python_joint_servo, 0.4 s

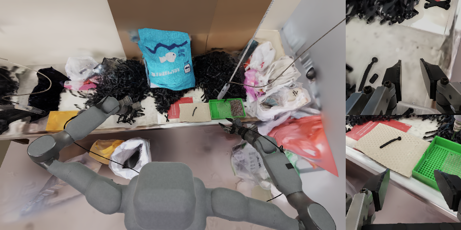R joints 23 -11 -74 110 69 -12 -27, 457 -335 154, 64 50 -59, 61 -79 -1, 59. L joints -33 -28 80 -97 -60 35 34, 517 194 93, 24 -44 -87, -88 -47 -1, 23. Camera 34 -12 1203, 40 0 -92, 4 -100 2
right.servo_j([0.394, -0.197, -1.288, 1.924, 1.197, -0.208, -0.479])
right.gripper.move(0.059)
left.servo_j([-0.574, -0.480, 1.391, -1.695, -1.052, 0.604, 0.591])
left.gripper.move(0.023)

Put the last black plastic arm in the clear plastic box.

right.gripper.move(0.060)
left.servo_j([-0.538, -0.763, 1.362, -1.776, -1.647, 0.717, -0.115])
left.gripper.move(0.031)
